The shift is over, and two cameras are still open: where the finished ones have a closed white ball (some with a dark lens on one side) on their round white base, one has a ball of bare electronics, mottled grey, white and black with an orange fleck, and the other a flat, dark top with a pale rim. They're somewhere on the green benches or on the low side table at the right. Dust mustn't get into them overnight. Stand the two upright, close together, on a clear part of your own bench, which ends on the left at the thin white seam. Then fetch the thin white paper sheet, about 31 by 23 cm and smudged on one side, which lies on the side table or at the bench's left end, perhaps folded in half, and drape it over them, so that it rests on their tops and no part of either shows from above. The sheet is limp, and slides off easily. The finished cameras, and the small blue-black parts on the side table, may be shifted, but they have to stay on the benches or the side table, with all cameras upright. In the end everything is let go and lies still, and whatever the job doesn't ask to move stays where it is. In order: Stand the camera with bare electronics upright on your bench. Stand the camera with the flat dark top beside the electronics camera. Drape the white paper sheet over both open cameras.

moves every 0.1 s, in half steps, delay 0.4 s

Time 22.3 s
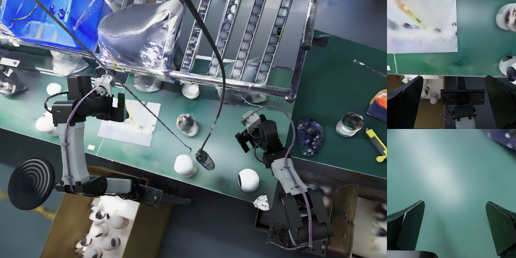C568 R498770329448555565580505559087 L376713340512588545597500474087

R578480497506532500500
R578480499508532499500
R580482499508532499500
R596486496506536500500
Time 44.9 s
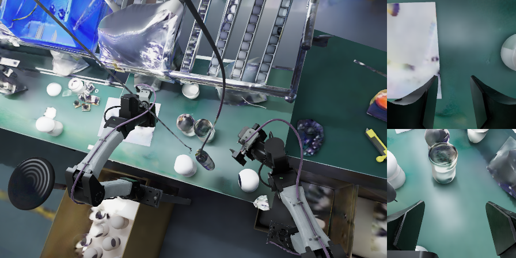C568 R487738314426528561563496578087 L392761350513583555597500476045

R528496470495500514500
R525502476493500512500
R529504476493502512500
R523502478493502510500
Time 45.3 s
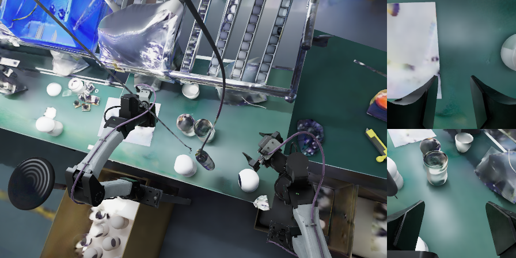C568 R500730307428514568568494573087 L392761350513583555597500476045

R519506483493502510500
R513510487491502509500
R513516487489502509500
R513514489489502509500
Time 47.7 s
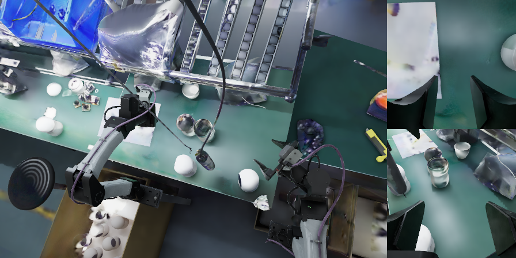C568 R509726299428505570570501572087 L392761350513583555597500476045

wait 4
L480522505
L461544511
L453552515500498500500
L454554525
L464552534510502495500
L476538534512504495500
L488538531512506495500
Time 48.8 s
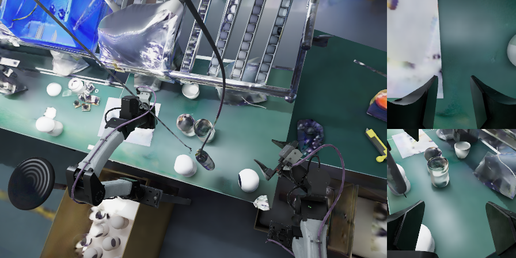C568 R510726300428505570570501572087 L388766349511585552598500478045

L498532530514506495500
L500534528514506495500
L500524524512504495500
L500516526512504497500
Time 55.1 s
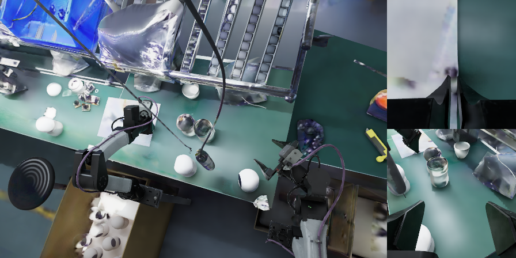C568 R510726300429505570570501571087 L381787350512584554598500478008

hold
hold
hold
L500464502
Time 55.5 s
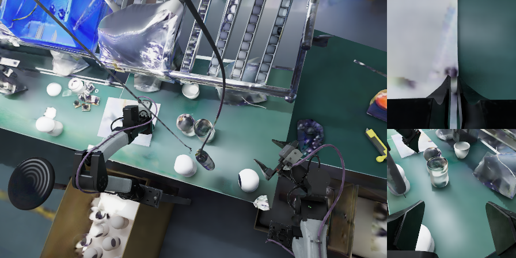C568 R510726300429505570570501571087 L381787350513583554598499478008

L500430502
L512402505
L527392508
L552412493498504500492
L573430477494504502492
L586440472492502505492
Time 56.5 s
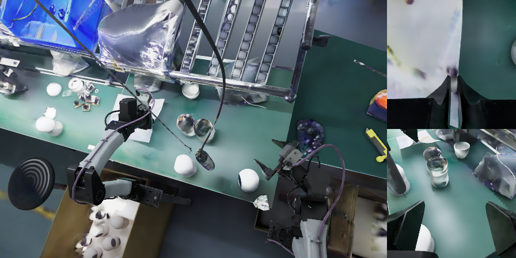C568 R510726300429505570570501571087 L391767350518582554596497472008

L581446487499490508492
L575460487497490508492
L569470485496490506492
L550480491496488506492
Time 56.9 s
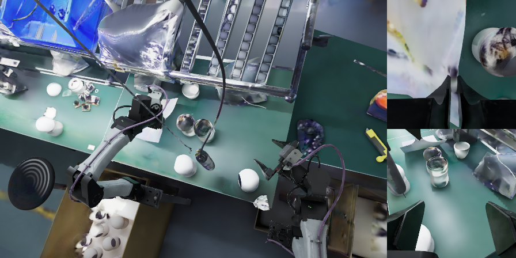C568 R510726300429505570570501571087 L406757346521582553594497467008

L553484491496488502492
L563488490498490500492
L558490492498490500492
L565494490500490496492
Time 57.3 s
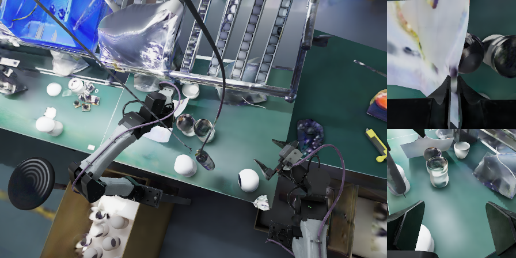C568 R510726300429505570570501571087 L422748343523582552594496465008

L571496489497490492492
L564498492500490494492
L572502491499490492492
L577506489499490490492
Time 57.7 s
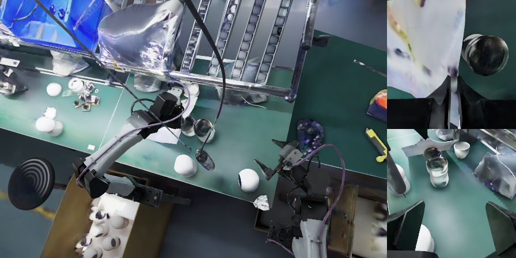C568 R510726300429505570570501571087 L432745340525583549593492465008

L583512489499490488492
L588516490499490486492
L586520496501490484492
L586522502503492480492
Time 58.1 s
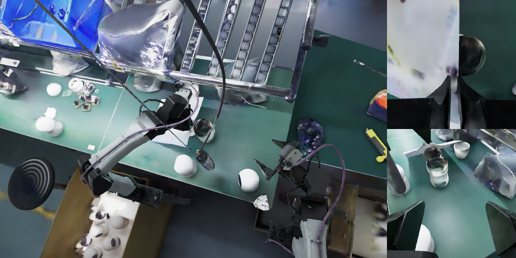C568 R510726300429505570570501571087 L442745336529583547593486467008

L588524502505492480492
L588530500505494480492
L584538495503494482492
L574542495501494484492
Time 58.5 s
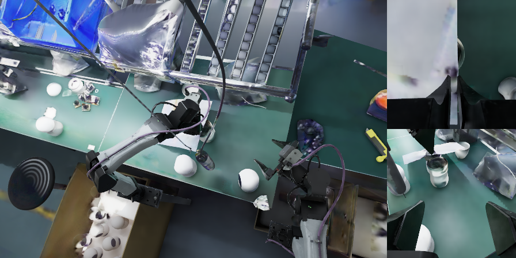C568 R510726300429505570570501571087 L451749331532584543593481468008

L564540496499494488492
L548530499501496490492
L544528499501496492492
L542526497501498492492
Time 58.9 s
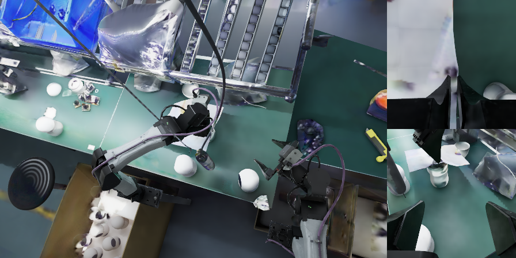C568 R510726300429505570570501571087 L460751330538581544591474469008

L542528495500498494492
L540532493500498494492
L538532494
L538530496
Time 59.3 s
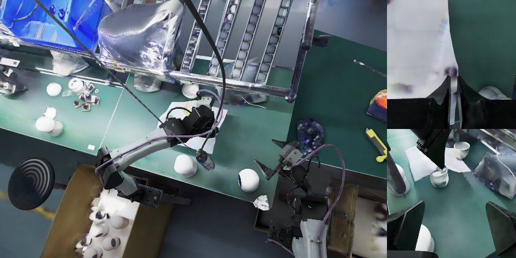C568 R510726300429505570570501571087 L465754329541580544591470471008

L536530496500498496492
L532528496
L526522498
L524520498
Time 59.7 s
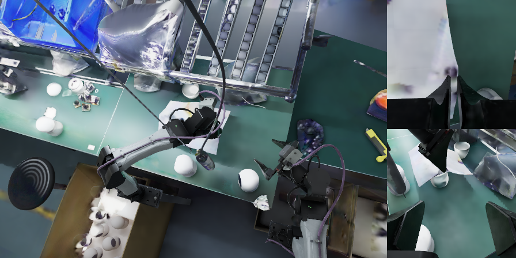C568 R510726300429505570570501571087 L469755329543579544590467471008

L522520499
L522520499
L522522497
L518518497
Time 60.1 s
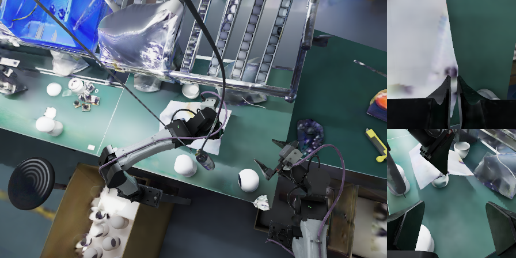C568 R510726300429505570570501571087 L470756329543579544590466472008

L510510499
L502502504
L498502504
L496502504
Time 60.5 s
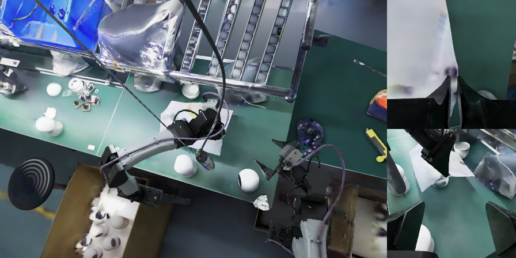C568 R510726300429505570570501571087 L472758328544579543590466472008

L496504502
L496502502
L496502502
L496502502
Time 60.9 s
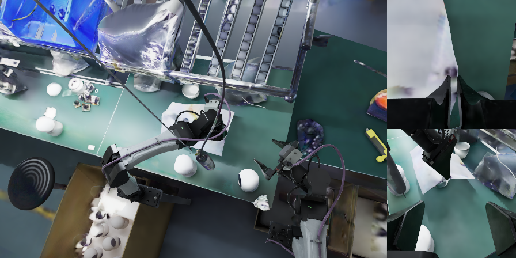C568 R510726300429505570570501571087 L474759328545578543589465472008

L496502502
L496502502
hold
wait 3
L498502500500500500522
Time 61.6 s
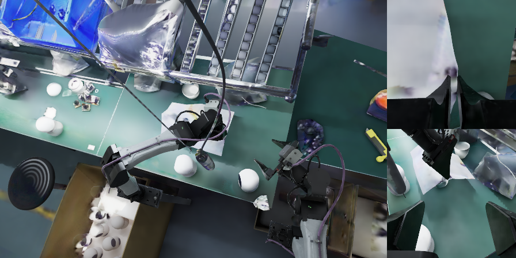C568 R510726300429505570570501571087 L473759328545578544589465472008

L498502500500500500522
L500500500500500500518
hold
L502496502
L502496502
L502496502
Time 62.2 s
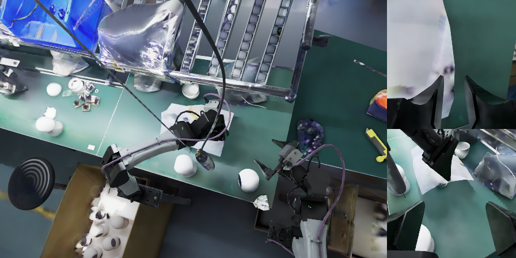C568 R510726300429505570570501571087 L473759328544578544590466472028

L496462502
L490426505
L464402508508504501500
L441390510514510503500
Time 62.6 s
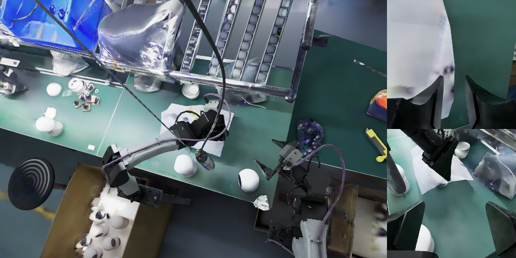C568 R510726300429505570570501571087 L473759328544578544590466472029

L410406506518514507500
L398412511523518509500
L394432507525520510500
L418462501519518511500
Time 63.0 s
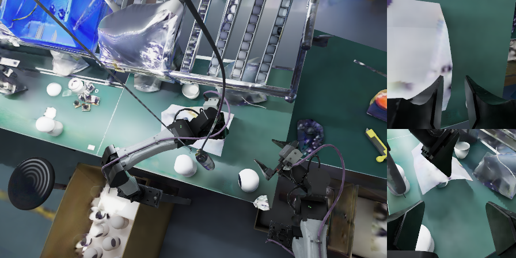C568 R510726300429505570570501571087 L472753328544578544589466471029

L420470499517518513500
L418466501519520513500
L406456502523522513500
L426456499518518507500
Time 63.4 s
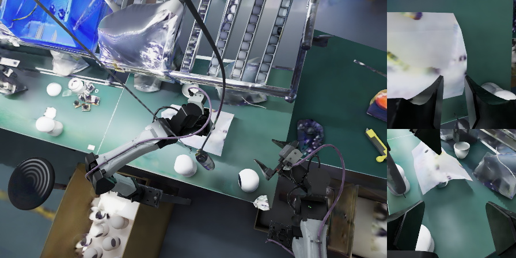C568 R510726300429505570570501571087 L460741331546574550588471462029

L430454495518522507500
L426460495519524509500
L416464495519524511500
L431466490516522507500
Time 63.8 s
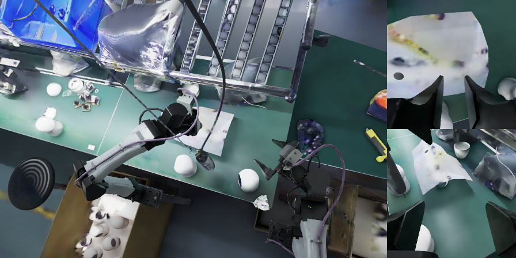C568 R510726300429505570570501571087 L448738332544572554587480455029

L445468488514524505500
L455474485510524505500
L457478487508522505500
L463480484508520505500
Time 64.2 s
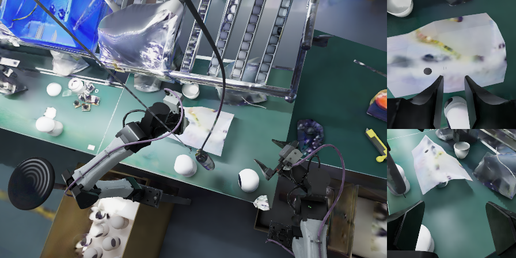C568 R510726300429505570570501571087 L436732335544568559585489449029

L469482482508518503500
L475484482506516502500
L477484483504516500500
L479484485504514500500
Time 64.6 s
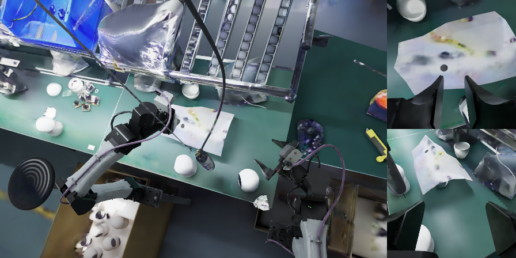C568 R510726300429505570570501571087 L429729336545565561583495444029

L479486483504514500500
L481486481504514500500
L485486483502514498500
L491488483502512498500
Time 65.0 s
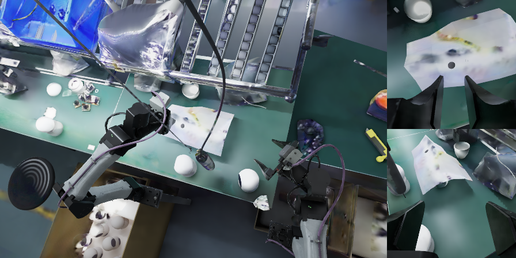C568 R510726300429505570570501571087 L426727336545564562581499442029

L497490482500512498500
L499490482500510496500
L499490482500510496500
L499490482500510496500
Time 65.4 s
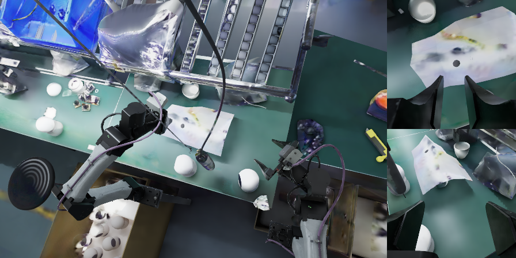C568 R510726300429505570570501571087 L423726336546564562580501440029

L499490484502508496500
L499494490
L500500496
hold
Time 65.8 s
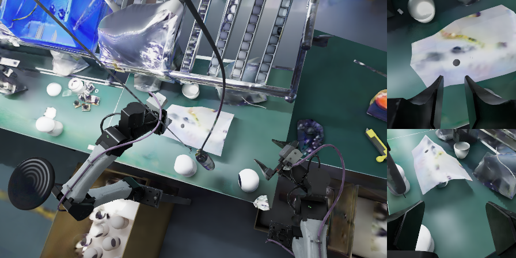C568 R510726300429505570570501571087 L423726336547564561579501438029

hold
hold
hold
hold
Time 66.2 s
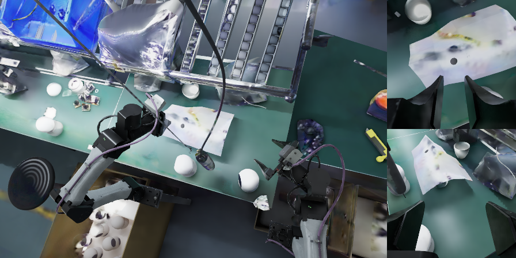C568 R510726300429505570570501571087 L422725334550562560577500436029

hold
hold
hold
hold
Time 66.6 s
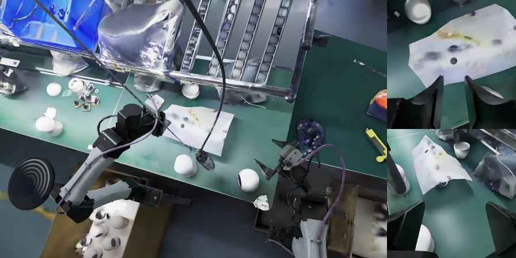C568 R510726300429505570570501571087 L422725334550563560577500436029

hold
hold
hold
hold
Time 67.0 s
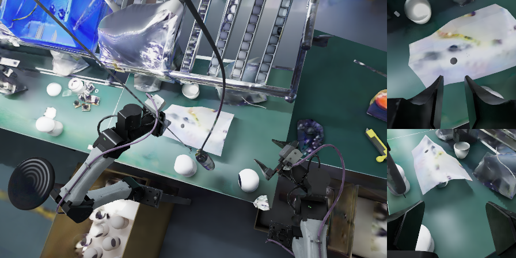C568 R510726300429505570570501571087 L422725334550563560577500436029

hold
hold
hold
hold
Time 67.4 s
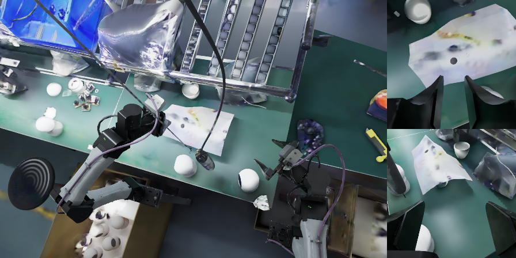C568 R510726300429505570570501571087 L422725334550563560577500436029

done
